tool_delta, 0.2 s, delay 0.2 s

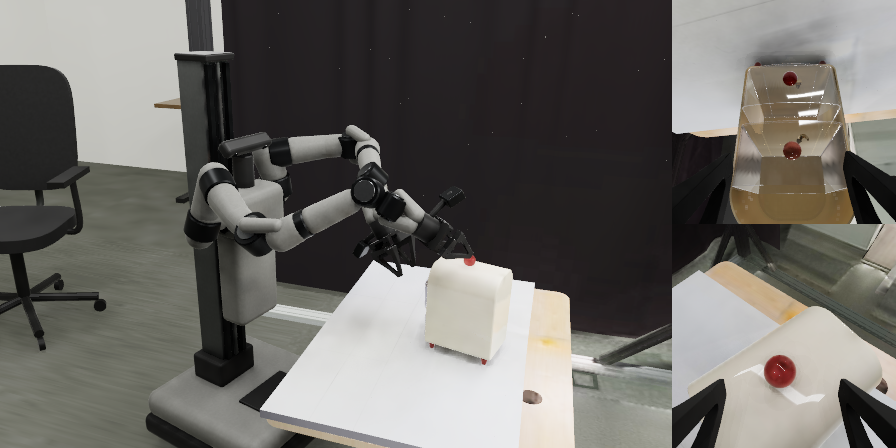R 278 505 1231, 79 55 26, 31 -1 -95, 73. L 169 594 1321, 48 81 -33, 56 1 83, 69. Base. Camera 764, 0 34 94, 100 0 0

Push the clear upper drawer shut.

R505499486500501500507 L500500500500500500501 B500500500
